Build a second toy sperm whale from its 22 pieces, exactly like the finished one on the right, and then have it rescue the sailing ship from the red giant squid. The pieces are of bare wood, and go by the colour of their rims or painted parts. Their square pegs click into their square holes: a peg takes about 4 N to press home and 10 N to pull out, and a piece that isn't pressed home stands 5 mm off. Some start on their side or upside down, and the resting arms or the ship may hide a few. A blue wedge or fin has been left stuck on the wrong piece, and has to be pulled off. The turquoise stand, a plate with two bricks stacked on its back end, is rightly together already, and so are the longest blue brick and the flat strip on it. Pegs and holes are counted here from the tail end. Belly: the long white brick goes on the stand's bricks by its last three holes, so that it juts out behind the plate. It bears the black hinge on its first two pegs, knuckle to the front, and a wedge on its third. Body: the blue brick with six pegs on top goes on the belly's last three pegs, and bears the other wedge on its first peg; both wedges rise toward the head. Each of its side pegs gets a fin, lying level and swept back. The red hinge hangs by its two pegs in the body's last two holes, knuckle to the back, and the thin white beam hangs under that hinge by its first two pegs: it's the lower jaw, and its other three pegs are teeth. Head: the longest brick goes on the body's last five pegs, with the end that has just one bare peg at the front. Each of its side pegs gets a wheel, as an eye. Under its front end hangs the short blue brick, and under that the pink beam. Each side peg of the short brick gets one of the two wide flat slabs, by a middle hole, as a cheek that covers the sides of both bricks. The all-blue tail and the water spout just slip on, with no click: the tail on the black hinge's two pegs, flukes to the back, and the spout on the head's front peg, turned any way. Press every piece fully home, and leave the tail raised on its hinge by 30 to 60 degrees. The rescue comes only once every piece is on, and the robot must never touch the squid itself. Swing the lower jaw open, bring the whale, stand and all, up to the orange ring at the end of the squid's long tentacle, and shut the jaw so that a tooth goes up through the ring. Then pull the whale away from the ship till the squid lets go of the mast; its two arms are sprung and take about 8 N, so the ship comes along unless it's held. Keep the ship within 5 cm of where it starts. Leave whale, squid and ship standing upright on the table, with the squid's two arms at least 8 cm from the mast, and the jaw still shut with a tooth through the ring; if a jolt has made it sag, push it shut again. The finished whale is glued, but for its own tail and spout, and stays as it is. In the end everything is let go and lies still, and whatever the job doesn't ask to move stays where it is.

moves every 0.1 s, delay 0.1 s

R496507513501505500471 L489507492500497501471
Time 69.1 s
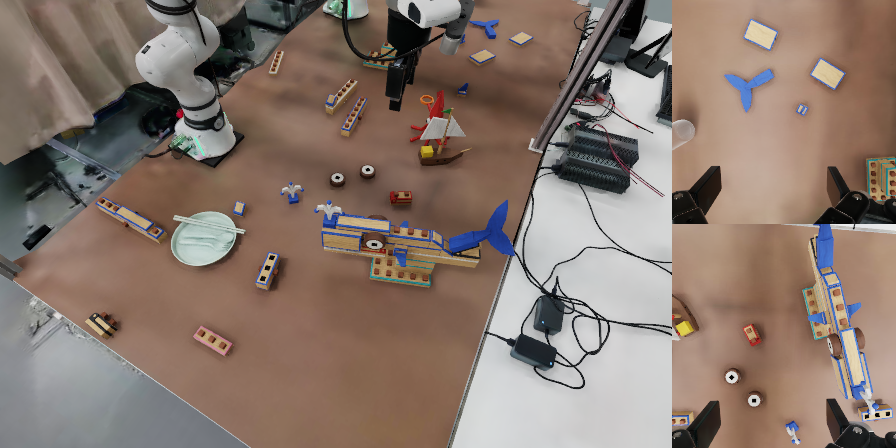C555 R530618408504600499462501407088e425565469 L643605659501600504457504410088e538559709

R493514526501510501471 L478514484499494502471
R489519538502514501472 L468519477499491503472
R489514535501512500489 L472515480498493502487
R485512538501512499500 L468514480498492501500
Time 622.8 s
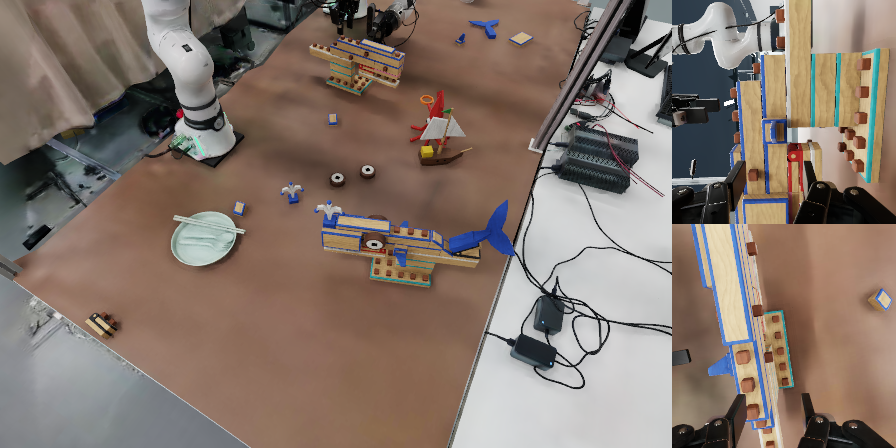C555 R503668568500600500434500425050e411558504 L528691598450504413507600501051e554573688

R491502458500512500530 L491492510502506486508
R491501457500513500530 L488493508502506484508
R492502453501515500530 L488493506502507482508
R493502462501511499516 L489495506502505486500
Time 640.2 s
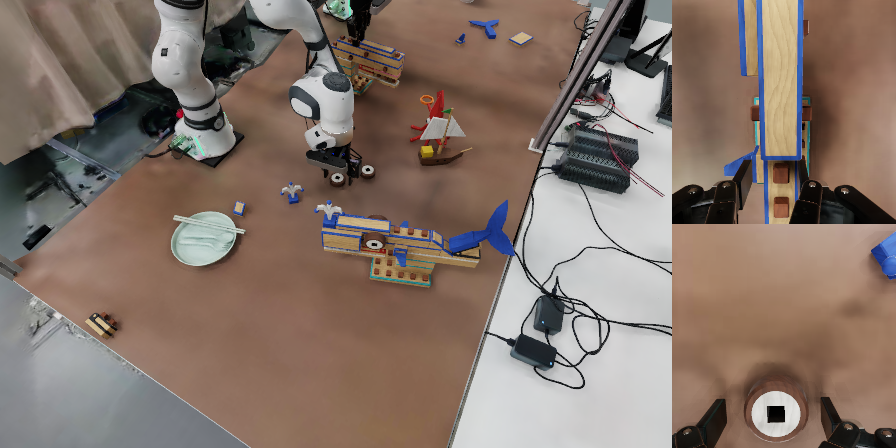C555 R496723448500600500408500539080e433567483 L516680576499600499448499414041e525563686

R498500501 L501517494
L501517494
L501517494
L501517494
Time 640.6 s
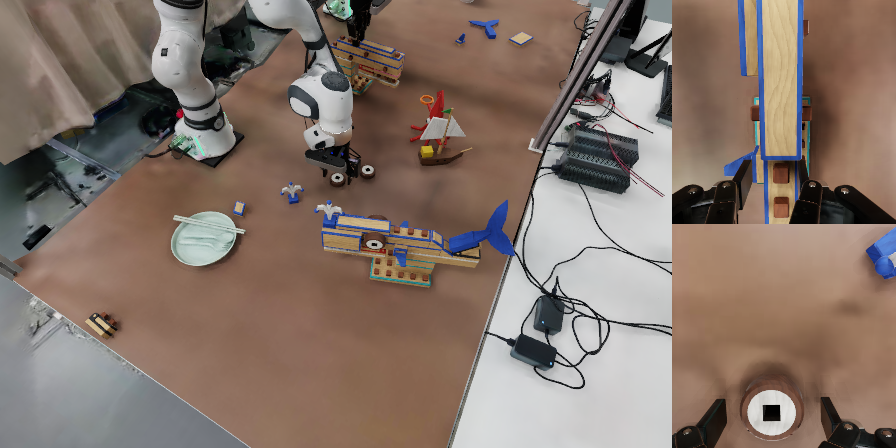C555 R496723448500600500408500539080e433567483 L516680576499600499448499414041e525563686

L501517494
R500500499500500500460 L501517494
R500500499500500500460 L501517494
R500500500500500500460 L501517494
R500500500500500500460 L501517494
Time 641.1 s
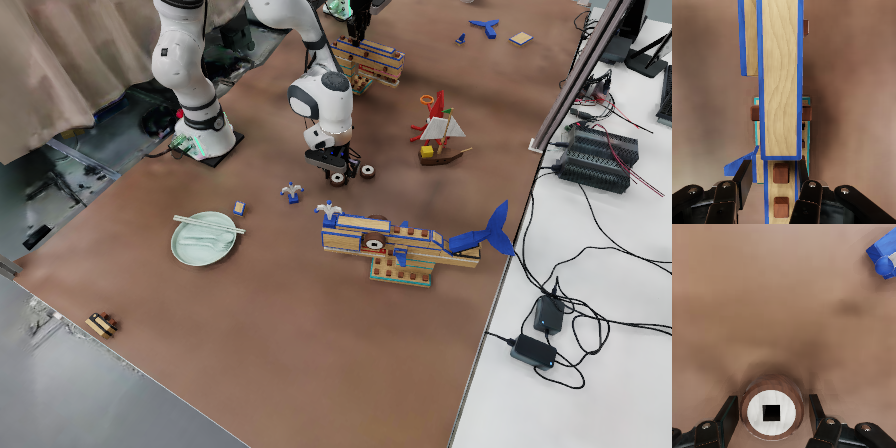C555 R496723448500600500408500539052e433567483 L516680576499600499448499414041e525563686

R500501500500500500460 L501517494
R500501500500500500460 L501517494
R500501499500500500460 L501517494
L501517494
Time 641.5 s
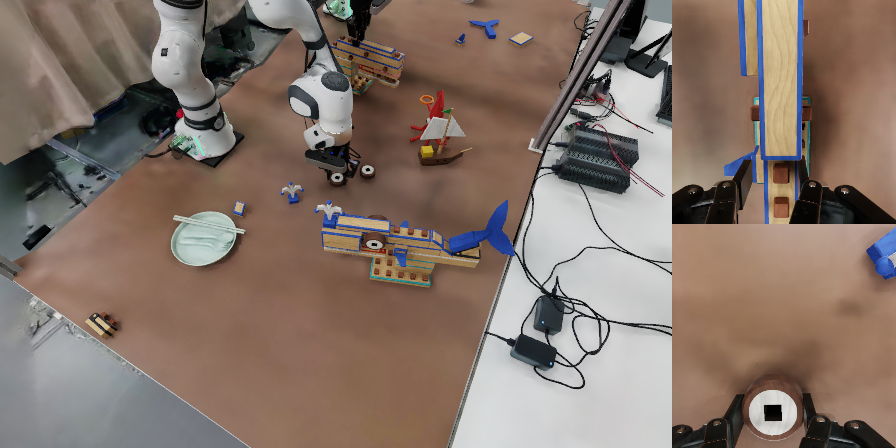C555 R496722448500600500408499539052e429565483 L516680576499600499448499414041e525563686

L501517494
L501517494
L501517494
L501517494
L501517494
R501477501501501500490 L501517494
R501454503502502501490 L501517494
R503439516508506502490 L501517494
R507430530513511503490 L501517494
R509432541517514504490 L501517494
R509439543518516506490 L501517494
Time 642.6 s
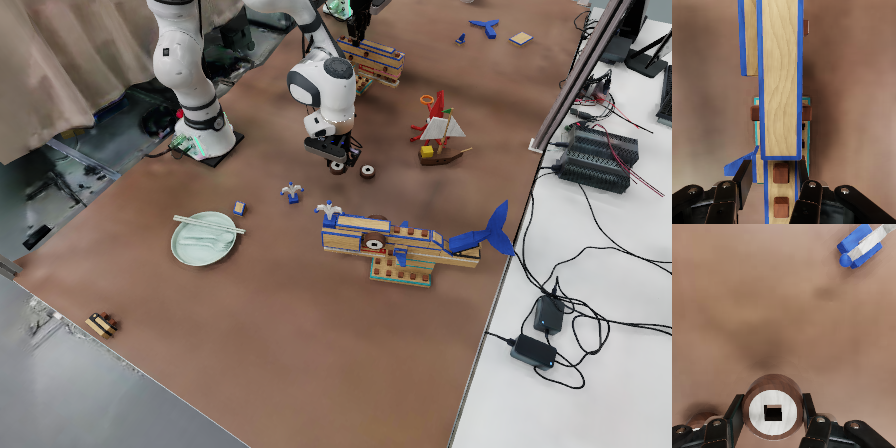C555 R496705456497599515412490546052e419560483 L516680576499600499448499414041e525563686

R510447543518517507490 L501517494
R511452543518517507490 L501517494
R513457542518518507490 L501517494
R513459542518518508490 L501517494
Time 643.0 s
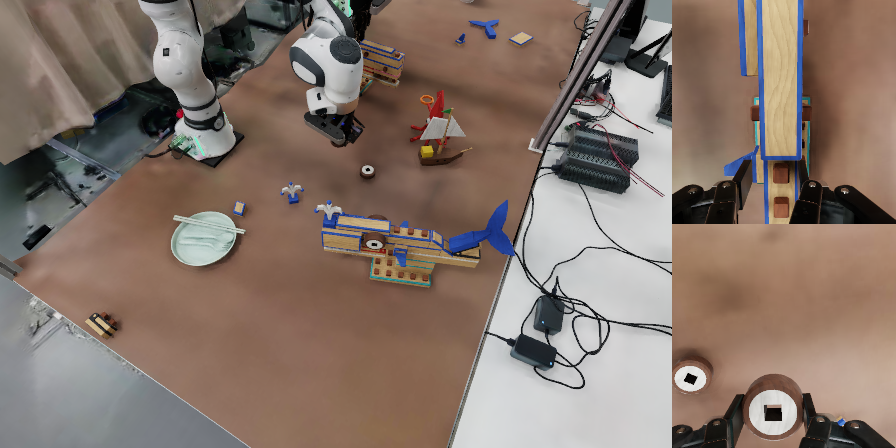C555 R498692468494594533420476555052e412558482 L516680576499600499448499414041e525563686

R513469542518518508490 L501517494
R512477542518518508490 L501517494
R512487542518518509490 L501517494
R511494541518518509490 L501517494
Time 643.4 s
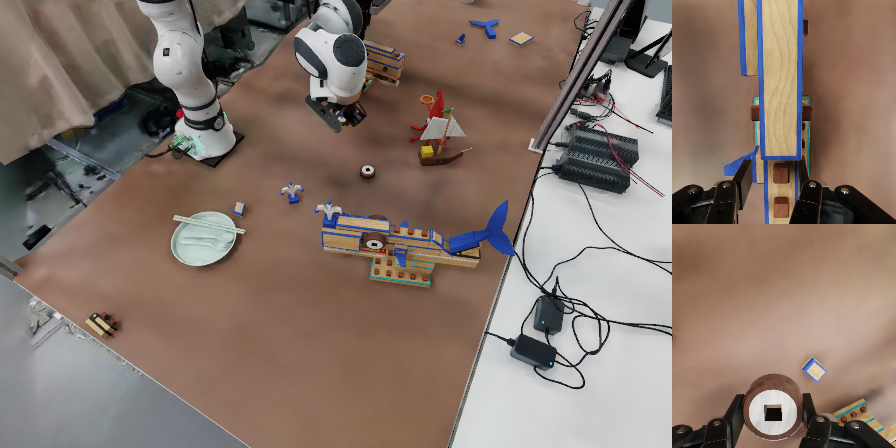C555 R500683484497583556433457560052e411557482 L516680576499600499448499414041e525563686

R512499541518517510490 L501517494
R512504540518517511490 L501517494
R511508541518517512490 L501517494
R510509541518517512490 L501517494
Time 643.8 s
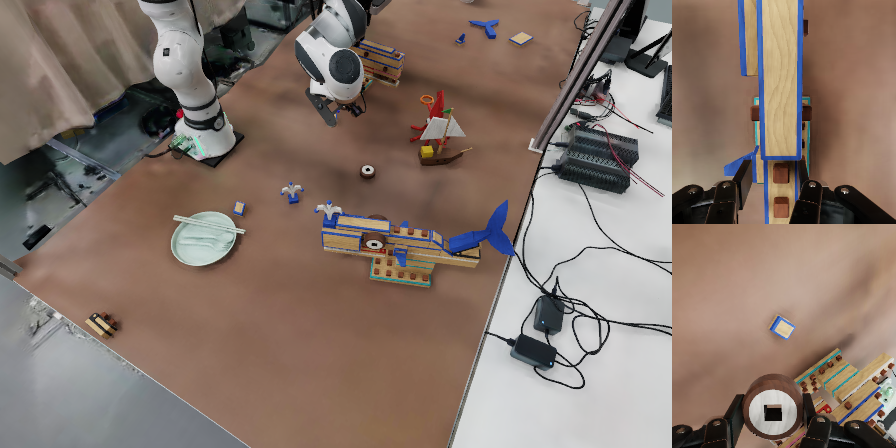C555 R503680497503569572446440559052e414558483 L516680576499600499448499414041e525563686

R509509541518516512490 L501517494
R509509541518516512490 L501517494
R508508541519516512490 L501517494
R508508542519516512490 L501517494
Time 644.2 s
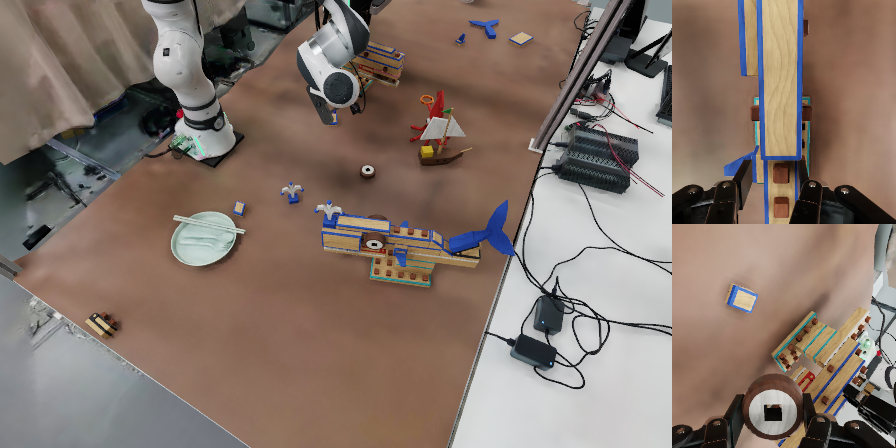C555 R506680508510555583458427554052e418559484 L516680576499600499448499414041e525563686

R507508542519516512490 L501517494
R507508542519516513490 L501517494
R507508542520515513490 L501517494
R506508543520515513490 L501517494
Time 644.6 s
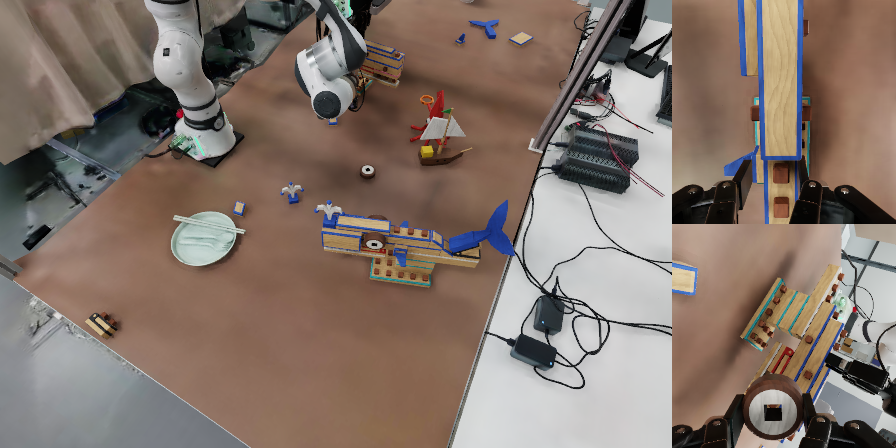C555 R509680521522537590471414543052e422561485 L516680576499600499448499414041e525563686

R506508543520515512490 L501517494
R506509543520514512490 L501517494
R505509544520514512490 L501517494
R505509544521514512490 L501517494
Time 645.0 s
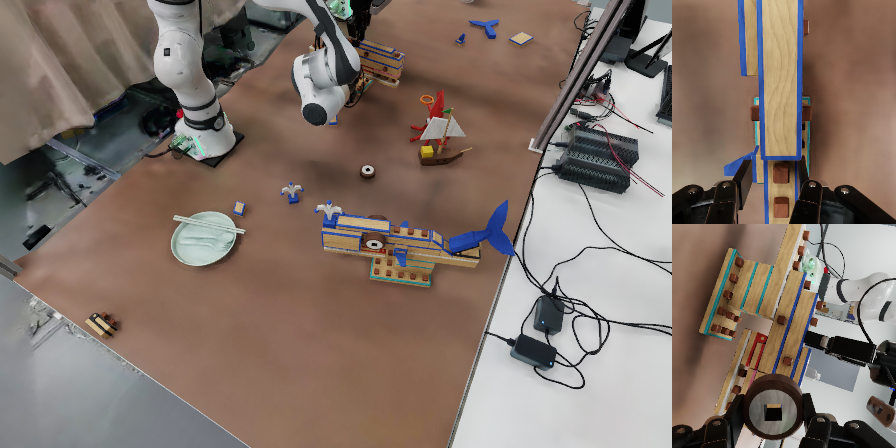C555 R511679533535520592484405527052e426563487 L516680576499600499448499414041e525563686

R505513544521514512490 L501517494
R504515542520512511490 L501517494
R502516531515508509490 L501517494
R503516527510505507490 L501517494
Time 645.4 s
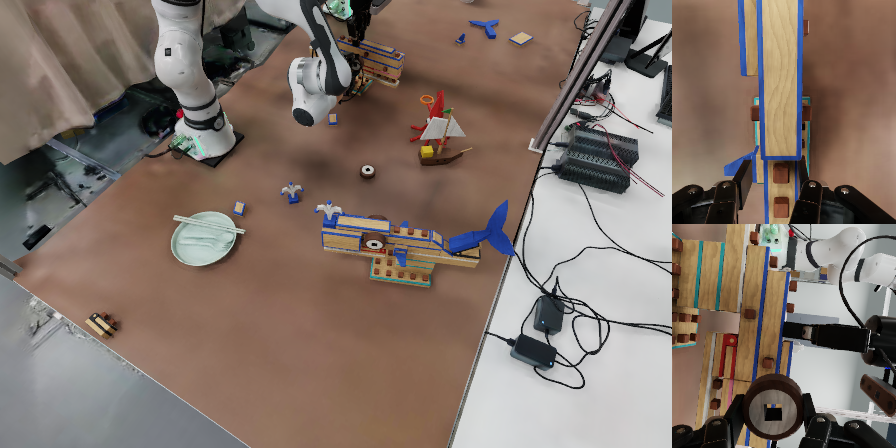C555 R513680545547505588494401509052e432566491 L516680576499600499448499414041e525563686

R506514522507503506490 L501517494
R507511522505502505490 L501517494
R507509522504500504490 L501517494
R506509520504499504490 L501517494
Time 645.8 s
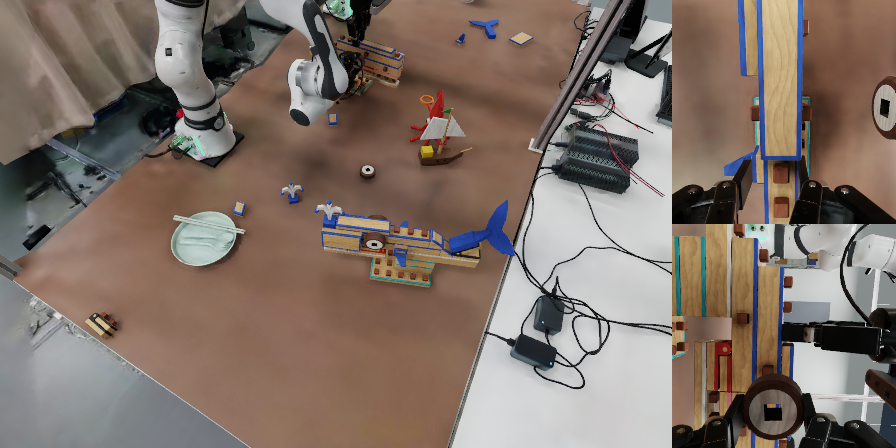C555 R515681550551502586496400504052e435568493 L516680576499600499448499414041e525563686

R507510518503499504490 L501517494
R507511517503499504490 L501517494
R506512517503499504490 L501517494
R506512517503499504490 L501517494
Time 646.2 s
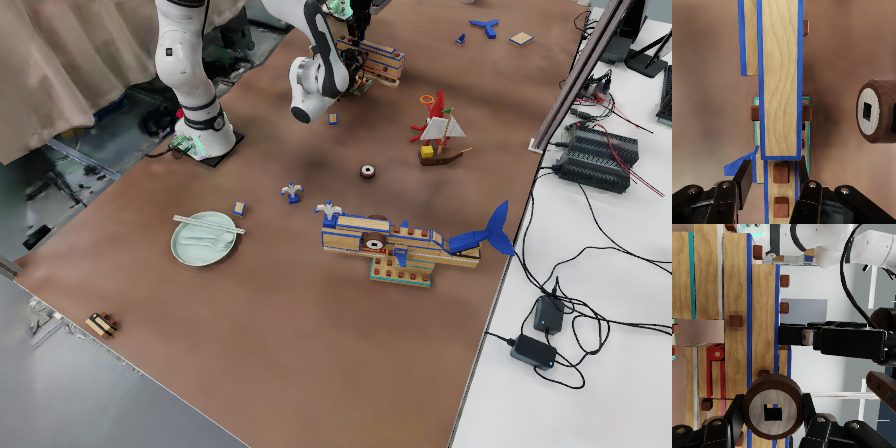C555 R516681553552500585496400503052e436569494 L516680576499600499448499414041e525563686

R505512516503499504490 L501517494
R504512513503499504490 L501517494
R503511511502498504490 L501517494
R502511509502498504490 L501517494
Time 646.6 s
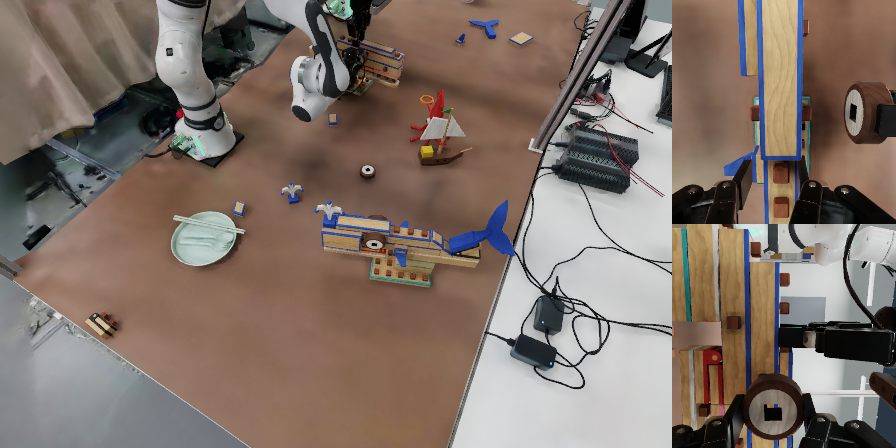C555 R517681555553500585497400502052e437569495 L516680576499600499448499414041e525563686

R502510508502498504490 L501517494
R501510508502498504490 L501517494
R501510508502498504490 L501517494
R501509508502498504490 L501517494
R502507506502499503490 L501517494
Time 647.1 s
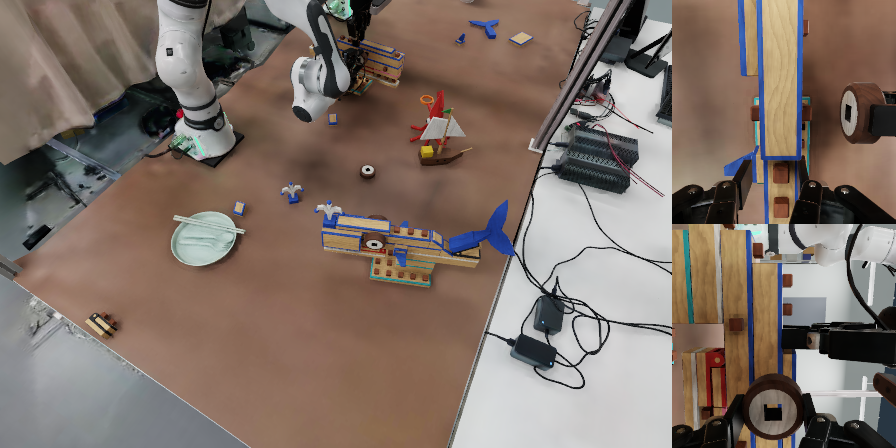C555 R517683556552500585499400501052e438570496 L516680576499600499448499414041e525563686

R501503503 L501517494
R501501501 L501517494
L501517494
R500497499 L501517494
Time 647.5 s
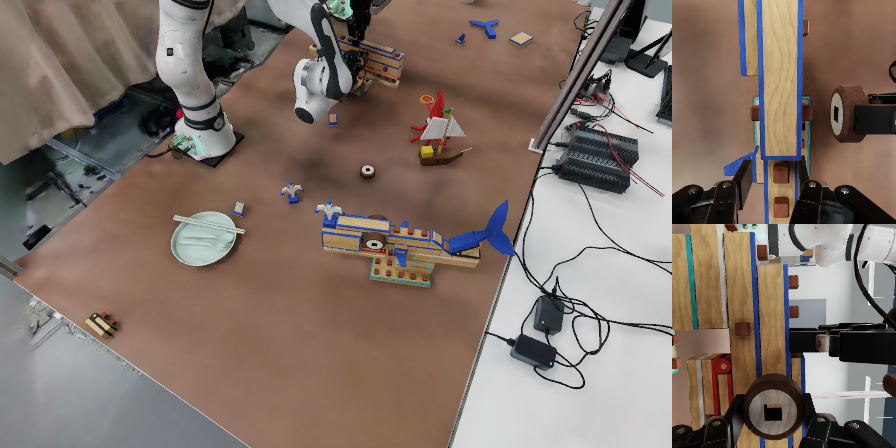C555 R518684557552500586500400500052e440572497 L516680576499600499448499414041e525563686

R499497499 L501517494
R499497499 L501517494
R499497499 L501517494
R499497499 L501517494
R499497499 L501517494
R499497499 L501517494
R499497499 L501517494
R499497499 L501517494
R499497499 L501517494
R499497499 L501517494
R498498499 L501517494
R498499499 L501517494
R498500499 L501517494
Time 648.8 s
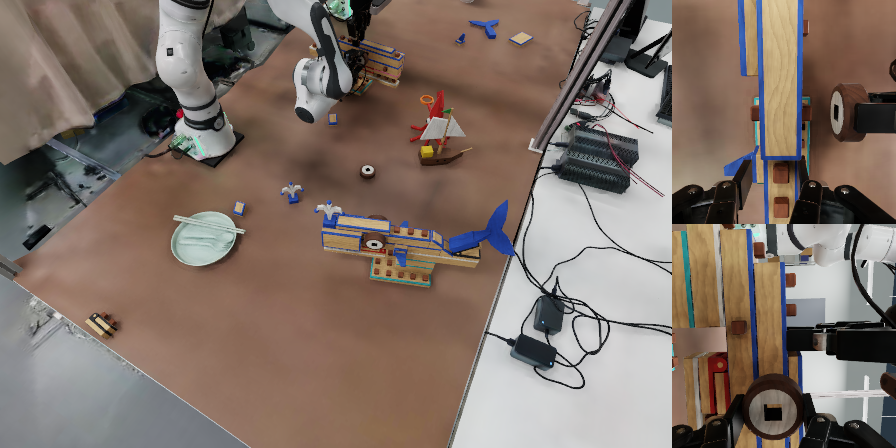C555 R518684557552500586500400500052e439571496 L516680576499600499448499414041e525563686

R498501499 L501517494
R498501499 L501517494
L501517494
L501517494
L501517494
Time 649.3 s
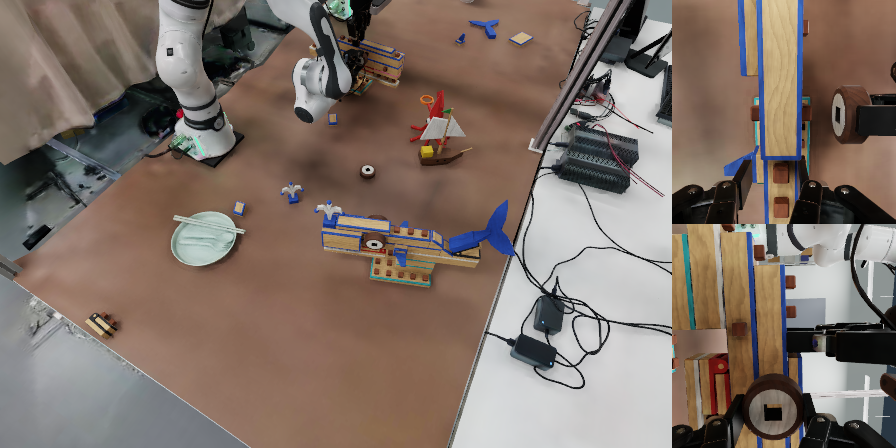C555 R517684557552500586500400500052e439571496 L516680576499600499448499414041e525563686

L501517494
L501517494
R503501504 L501517494
R505502507499499500490 L501517494
R506502510 L501517494
R508503512 L501517494
R509503513 L501517494
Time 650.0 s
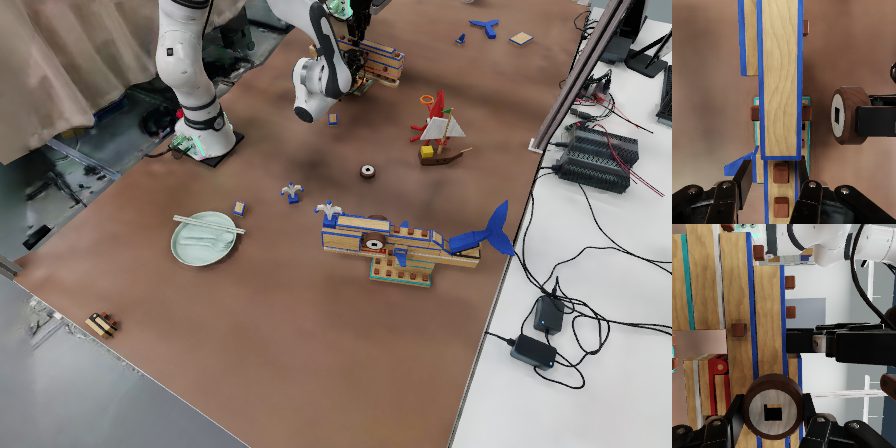C555 R518684558552500586500400500052e439571497 L516680576499600499448499414041e525563686

R510503514 L501517494
R509504513 L501517494
R509504512 L501517494
R508505511 L501517494
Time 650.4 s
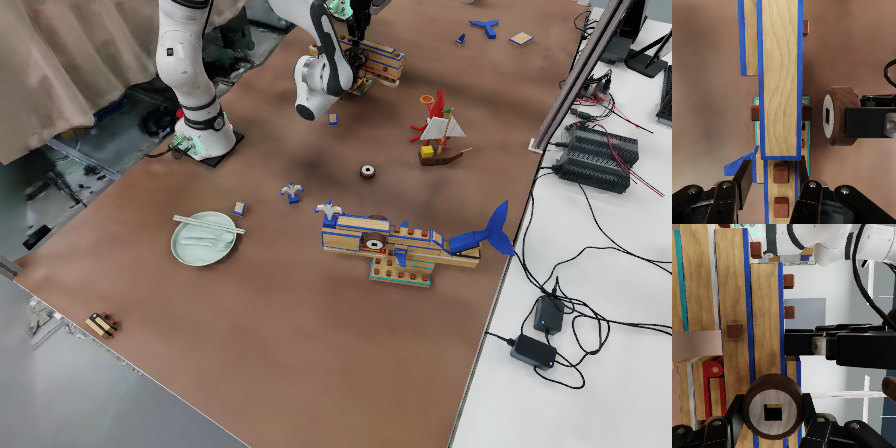C555 R519683560552500586500400500052e439571497 L516680576499600499448499414041e525563686

R508505511 L501517494
R507506510 L501517494
R507506509 L501517494
R506506508 L501517494
